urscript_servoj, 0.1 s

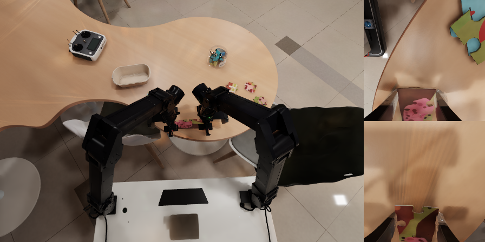R joints 29 113 77 -48 -5 120, 332 -100 13, 1 12 -99, -100 0 -1, 45. L joints -39 121 90 -52 4 -127, 332 30 13, 0 -11 -99, 100 -1 0, 44. Camera 11 -4 805, 39 -1 -92, -4 -100 -1
servoj([0.5072, 1.9783, 1.3470, -0.8357, -0.0804, 2.0863]) # right
rq_move(123) # right
servoj([-0.6808, 2.1117, 1.5765, -0.9147, 0.0730, -2.2145]) # left
rq_move(128) # left

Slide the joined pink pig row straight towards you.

servoj([0.5064, 1.9813, 1.3525, -0.8390, -0.0805, 2.0856]) # right
rq_move(81) # right
servoj([-0.6811, 2.1116, 1.5762, -0.9148, 0.0742, -2.2145]) # left
rq_move(89) # left
